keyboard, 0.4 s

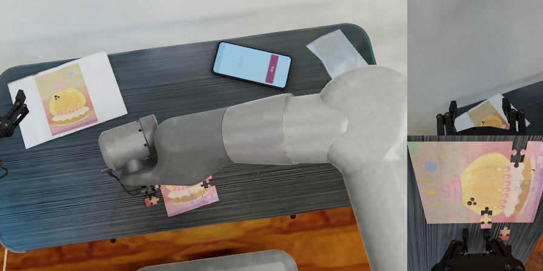R -111 952 192, -2 100 0, 34 1 -94, 23. L -327 732 279, 14 28 95, 99 1 -15, 70. Camera 964, 0 96 28, 100 0 0

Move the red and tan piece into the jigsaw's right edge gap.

R> d7 w3 x1
